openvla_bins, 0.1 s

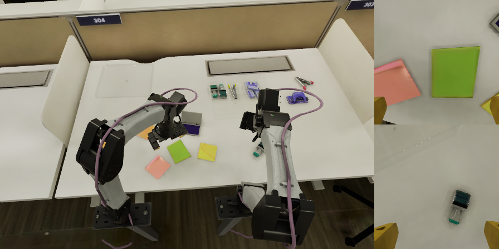R 270 7 805, 22 5 97, 93 28 -22, 80. L -74 67 881, 1 51 86, 87 -42 25, 93. Camera 870, -2 -54 -84

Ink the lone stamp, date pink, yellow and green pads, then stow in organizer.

132 142 140 128 134 137 199 110 122 118 133 129 133 254
